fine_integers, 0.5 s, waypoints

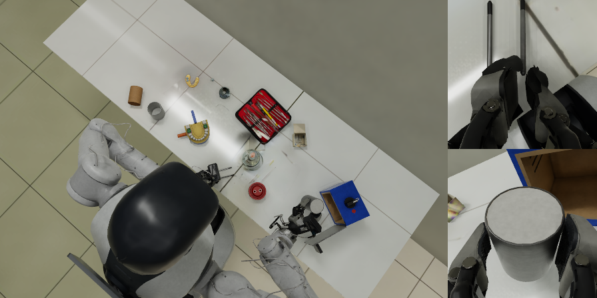R 409 -360 94, 98 -10 -16, -15 -93 -33, 63. L 246 13 22, 59 -41 -70, -57 -82 0, 4. Camera 172 -92 1348, 15 12 -98, 64 -77 0
40932,-35984,9377,-22209,5040,-19341,6346,24560,1290,2200,25742,-8080,10863,365

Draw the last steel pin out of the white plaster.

40148,-40830,8720,-25438,6061,-21930,2380,24432,1333,2112,25744,-8103,10819,0
